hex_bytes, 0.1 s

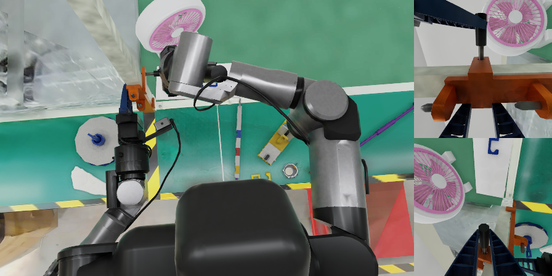R -116 905 333, -28 91 31, 6 33 -94, 15. L -218 911 285, -8 0 100, 0 100 0, 28. Camera 1147, 0 99 17, 100 0 0

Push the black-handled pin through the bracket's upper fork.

7F27FF8048018077FAFFF800800800800800800FFF
